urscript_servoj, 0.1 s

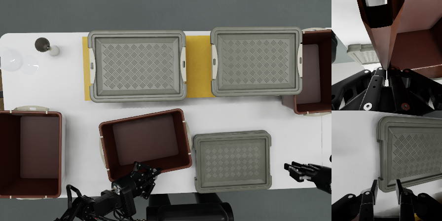R joints 123 -57 -83 100 -47 27 19, 273 -321 133, 10 36 -93, -2 93 36, 34. L joints -15 53 -41 -103 148 0 -36, 272 137 121, 22 -78 -58, 98 16 14, 4. Camera 523 181 1033, -5 -8 -100, -2 -100 8
servoj([2.1479, -0.9961, -1.4524, 1.7424, -0.8118, 0.4682, 0.3371]) # right
rq_move(156) # right
servoj([-0.2585, 0.9206, -0.7226, -1.7993, 2.5903, 0.0031, -0.6234]) # left
rq_move(242) # left

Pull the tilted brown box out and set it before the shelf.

rq_move(159) # right
servoj([-0.2751, 0.9163, -0.6959, -1.7888, 2.5904, 0.0190, -0.6143]) # left
rq_move(255) # left
